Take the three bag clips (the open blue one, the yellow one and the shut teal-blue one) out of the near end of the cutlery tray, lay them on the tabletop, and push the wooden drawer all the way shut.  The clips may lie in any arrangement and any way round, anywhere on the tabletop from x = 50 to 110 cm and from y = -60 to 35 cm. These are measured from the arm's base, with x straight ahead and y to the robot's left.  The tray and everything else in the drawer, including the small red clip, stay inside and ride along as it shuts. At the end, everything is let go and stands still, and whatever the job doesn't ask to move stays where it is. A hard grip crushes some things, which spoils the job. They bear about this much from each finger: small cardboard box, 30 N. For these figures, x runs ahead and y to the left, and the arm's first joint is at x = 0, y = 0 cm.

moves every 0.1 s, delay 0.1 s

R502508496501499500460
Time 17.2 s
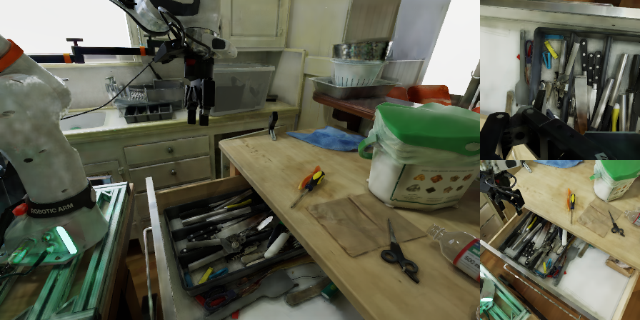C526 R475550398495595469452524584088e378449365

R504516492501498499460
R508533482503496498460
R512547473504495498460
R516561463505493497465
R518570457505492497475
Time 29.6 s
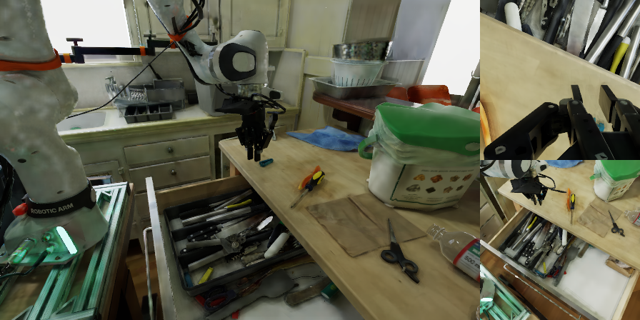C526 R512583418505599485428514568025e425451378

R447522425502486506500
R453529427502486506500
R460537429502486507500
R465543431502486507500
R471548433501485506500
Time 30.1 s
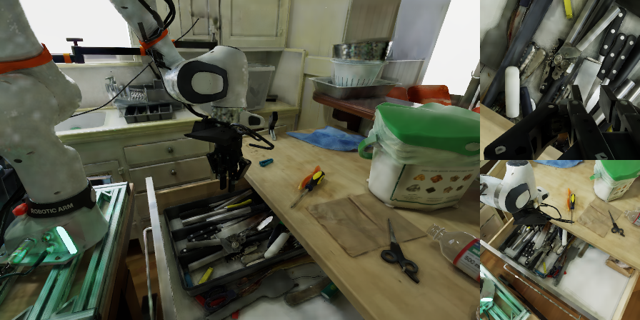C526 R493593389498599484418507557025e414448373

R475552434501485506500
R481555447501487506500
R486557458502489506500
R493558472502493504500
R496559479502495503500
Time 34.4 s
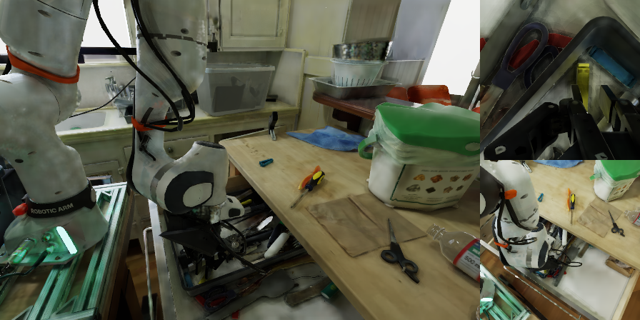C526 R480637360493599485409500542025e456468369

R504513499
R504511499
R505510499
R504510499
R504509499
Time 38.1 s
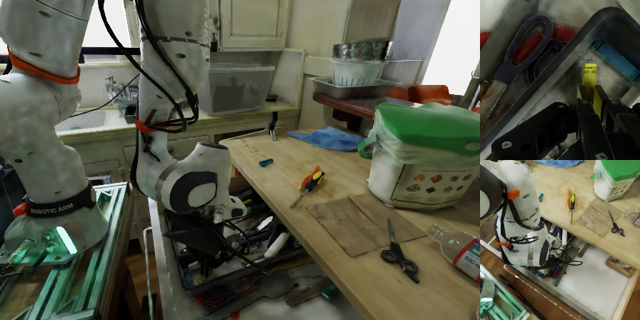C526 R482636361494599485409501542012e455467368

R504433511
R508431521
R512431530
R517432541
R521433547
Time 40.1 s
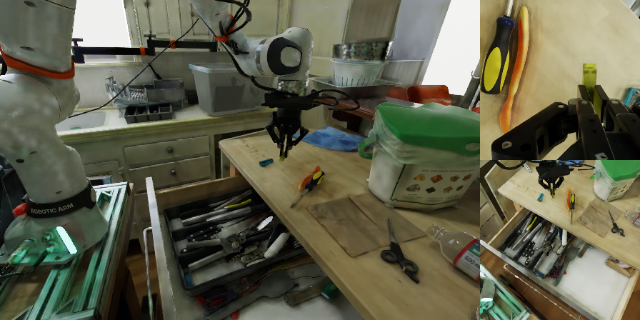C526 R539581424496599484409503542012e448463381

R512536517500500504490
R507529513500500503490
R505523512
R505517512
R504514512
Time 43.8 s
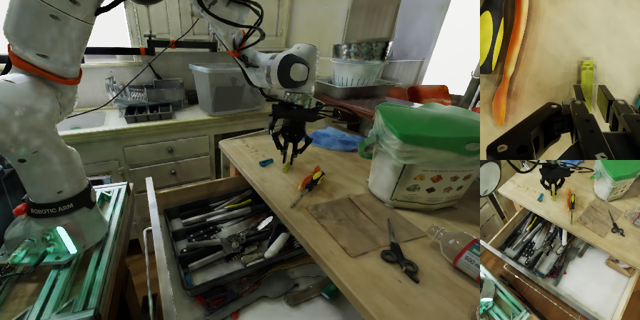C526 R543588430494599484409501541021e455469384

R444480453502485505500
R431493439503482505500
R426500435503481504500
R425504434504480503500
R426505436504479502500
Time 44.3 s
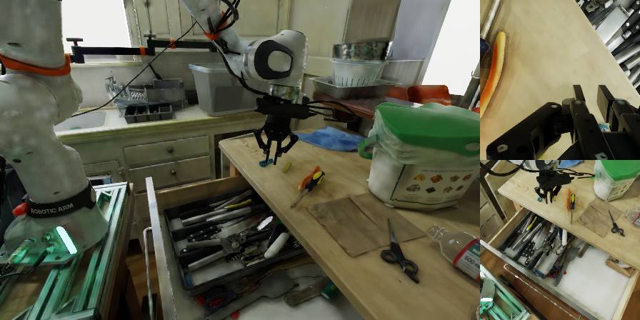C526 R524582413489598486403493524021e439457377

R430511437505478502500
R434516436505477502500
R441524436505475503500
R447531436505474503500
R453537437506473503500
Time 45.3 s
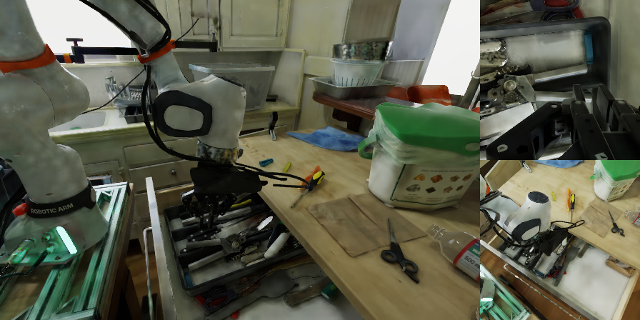C526 R480605365484598491407482467021e420449368

R492554481502490501500
R495556487501493501500
R498559492501496501500
R499561495
R503555498
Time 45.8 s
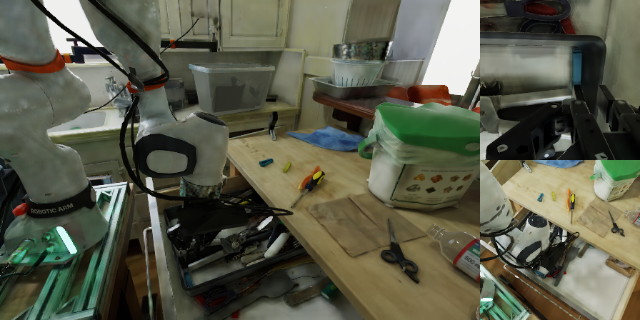C526 R473621358484598492411482457021e435454362

R506549499
R509536500
R510524499
R511515499
R509511499
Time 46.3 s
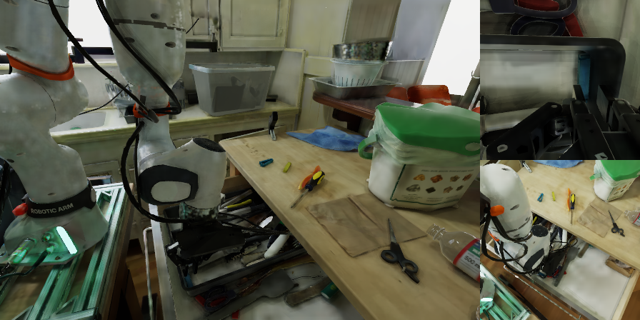C526 R472633358483598493411481457021e449463361

R508509499
R508509499
R507508500
R505507500
R503505500
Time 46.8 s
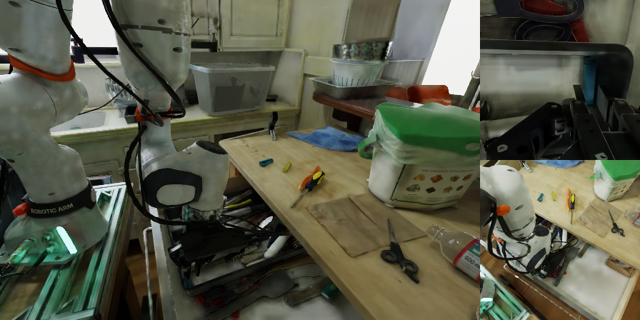C526 R473634357483598492412481456021e451464361

R501502500
hold
R500498500
R500497500
R500497500
R499497500
R499497500
R500497500
R499497500
R499497500
R499497500
R499497500
R499498500
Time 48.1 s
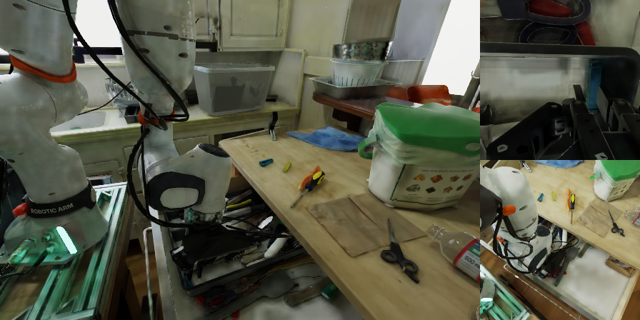C526 R474636357483598491412481456021e453466361

R498498500
R498499500
hold
hold
hold
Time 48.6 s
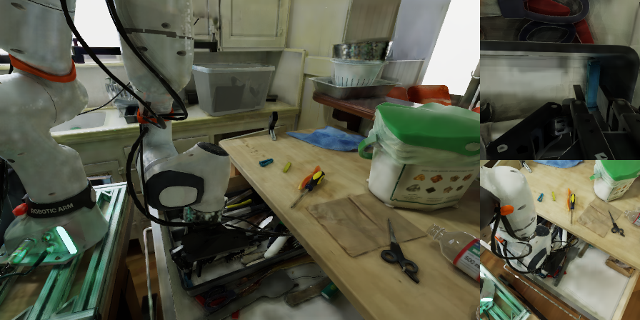C526 R474635357483598492412481456021e452465361

hold
R500504500
R500507500
R500511500500501500500
R499514500
R500516501
R500518502
R501518502
R503517502
R503515501
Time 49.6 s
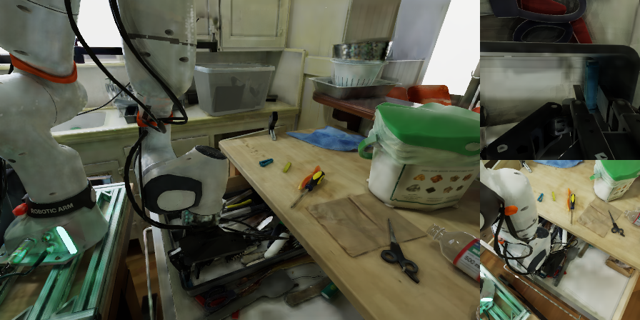C526 R473637357483598492412482457021e454467362

R503513501
R503512500
R503511500
R503511500
R503510500
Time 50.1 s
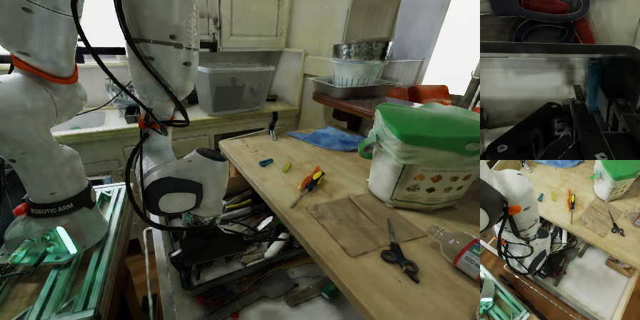C526 R473638357483598492412482457021e455468362

R502508501
R501504501
R501504500
R501504500
R505503502501500499500
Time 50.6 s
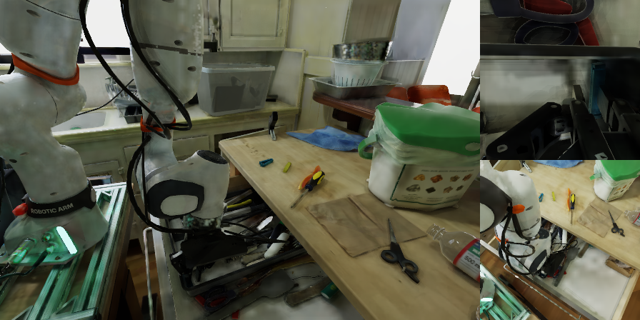C526 R473640357483598491412481457021e457469363

R509503504502500497500
R512503505503500495500
R516503507503500494500
R517503508504500493500
R517503509504500493500
R517503509504500493500
R516503510504500494500
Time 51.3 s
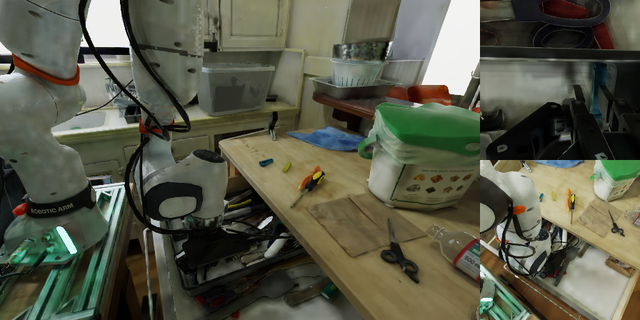C526 R478639359490599495410489457021e457470363

R516503510503500494500
R516503510503500494500
R517503510502500496500
R517504509502500497500
R517504509502500498500
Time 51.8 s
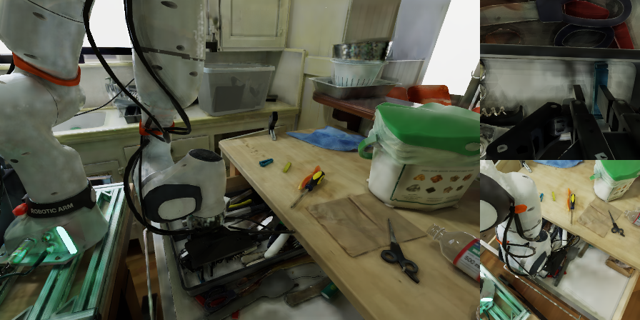C526 R482639361496600497410496457021e458471364

R517504509502500498500
R513504508
R509504506
R506504505
R505504504
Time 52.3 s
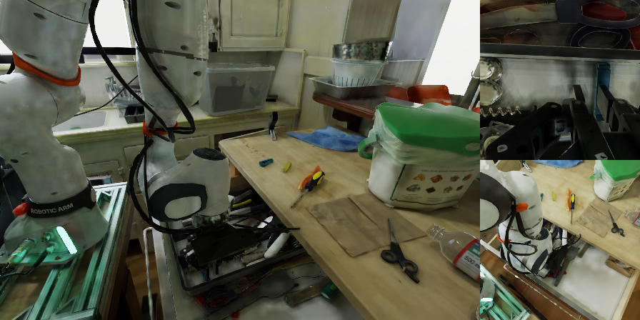C526 R485639362498600498410497456021e459471364

R505504504
R505504504
R505504504
R505504504
R504500503
R503497502
R501493501
R500490500
R500489500501500499535
R500489500501500499535
R500492500501500499533
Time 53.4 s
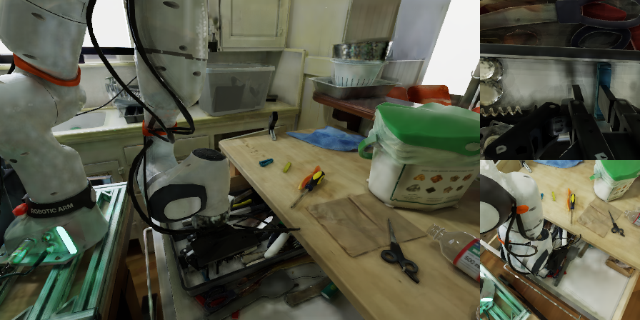C526 R485639362498600499410498456028e459471363

R500495500501500499523
R500498500501500498514
R500501500
R498503500
R498505501
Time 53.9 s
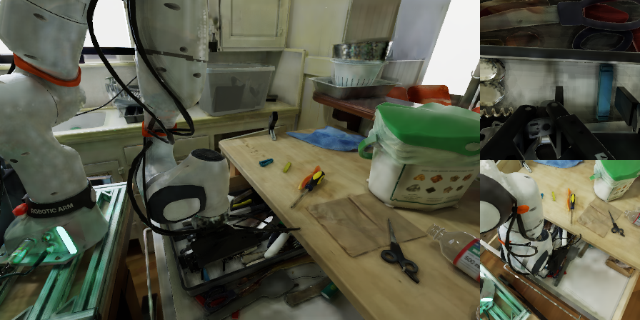C526 R485639362500600499410499456056e459472363

R499504501
R501503501
R502500500
R503499500
R503497500
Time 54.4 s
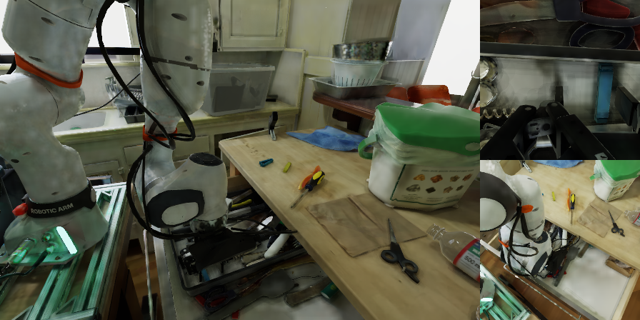C526 R484642362499600499410499456056e461474364

R503497500
R502497500
R501497500
R500497500
R500497500
R500497500
R500497500
R500497500
R500498500
R499498500
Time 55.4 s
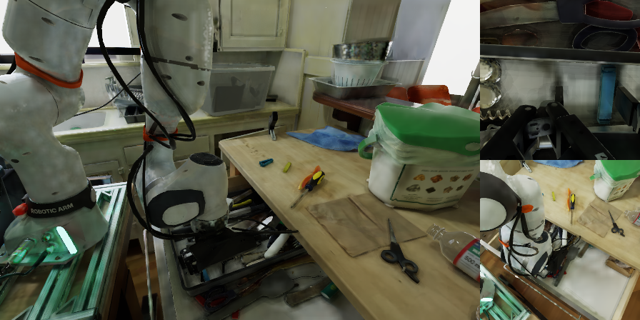C526 R485641362500600500410500456056e461474364

R498498500
R498499500
R498499500
R498499500
hold
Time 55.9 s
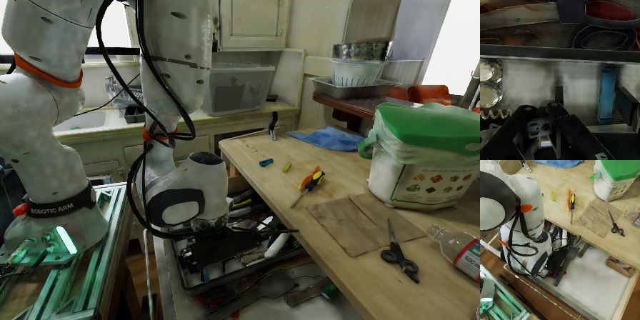C526 R485641362500600500410500457056e461473364

hold
hold
hold
R500501499500500500460
R500501499500500500460
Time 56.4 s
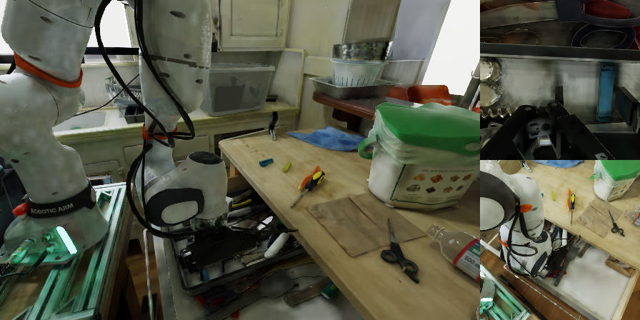C526 R485641362500600500410500457055e461473364

R500500499500500500460
R500500499500500500460
R500500499500500500466
R500500499500500500476
R500500499500500500486
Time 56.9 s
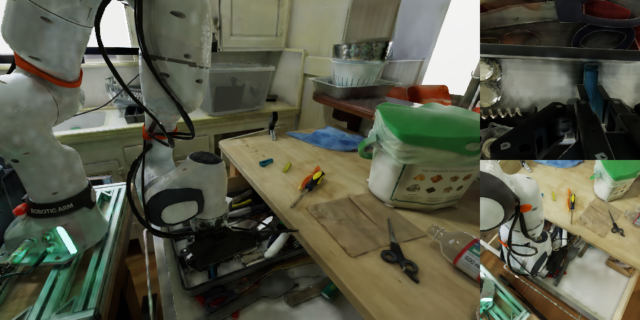C526 R485641362500600500410500457013e460473364

R500500499500500500489
R500500499500500500489
R500500499500500500489
R501491498
R502481497
R505463495
R507447493
R510434495
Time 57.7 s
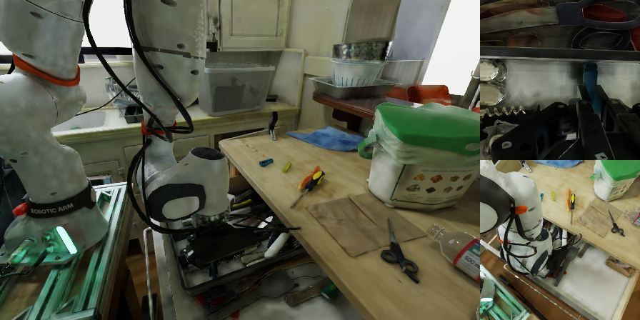C526 R486637362499600500409499458012e456469362

R510427496
R513425511
R515426527
R519428542498497500490
R522429549498497500490
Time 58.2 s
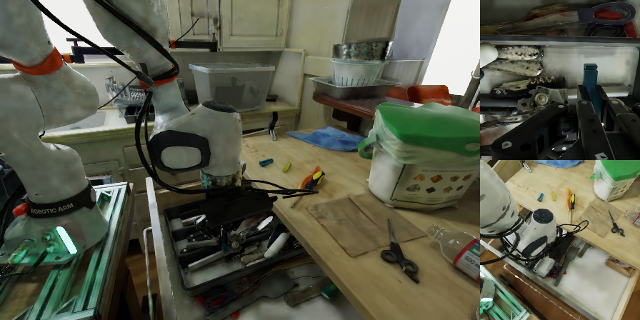C526 R493612367500600502409500459012e431453360

R527431551498497499490
R533432552
R542441557
R549449562
R558466567
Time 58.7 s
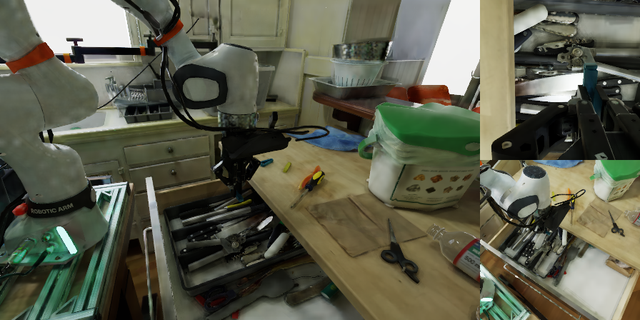C526 R502588387501600499411500455012e414448376

R565480569
R564498564502502502490
R563512559504503503490
R551525545505504503490
R542532533505504503490
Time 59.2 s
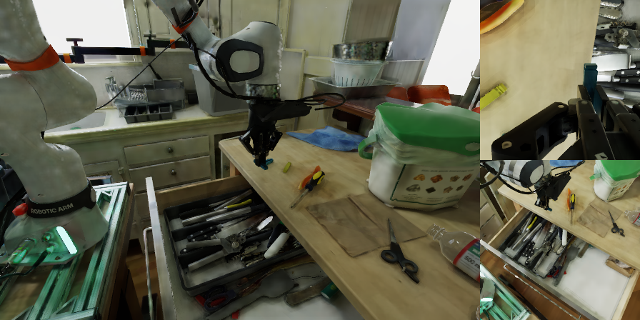C526 R520580408503600497411501454012e425450372

R530536521503503502490
R523535514502503501490
R519527512502503500490
R517519511502502499490
R517512509502502498490
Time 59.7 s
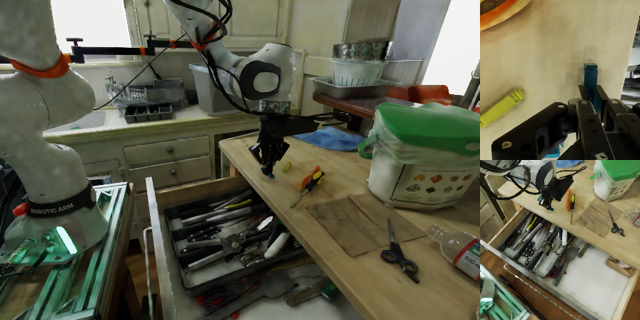C526 R525590413498600499411498455012e441457367

R517508508501502497490
R516506507501502497490
R516505508501502497490
R515505508501502497490
R515505507501502497490
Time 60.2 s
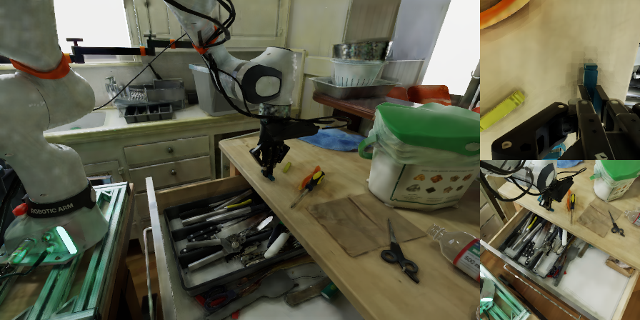C526 R525592413498600499411498455012e443458366

R515505507501502497490
R513505506
R509504505
R505502503
R502500501
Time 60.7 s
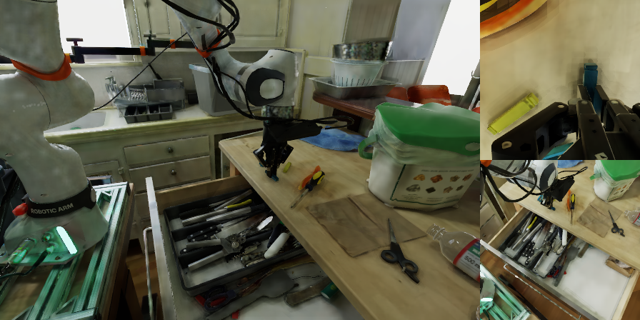C526 R529593415500600500410500456012e445460366

hold
R499498499
R498498499
R498498499
R498498499
R498498498
R498498498
R498498498
R498498498
R498498498
R498498498
R498499498
R498499499
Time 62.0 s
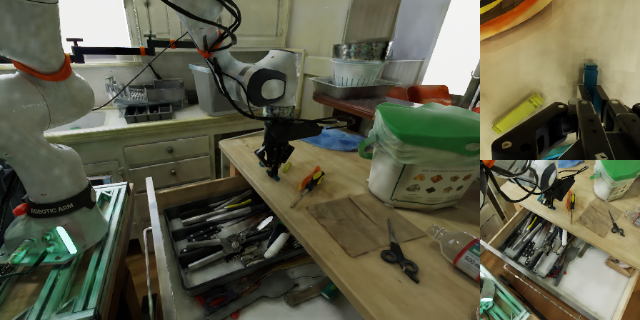C526 R529593415501600500410501457012e446460366

R498500499
hold
hold
hold
hold
